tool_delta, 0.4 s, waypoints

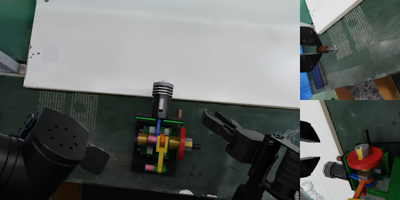R 158 751 99, -36 76 54, -87 -48 10, 31. L -258 724 56, -41 89 20, -49 -4 -87, 15. Camera 893, 0 98 19, 100 0 0

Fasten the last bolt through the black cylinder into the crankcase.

R500500500500500500501 L565375464524503550485
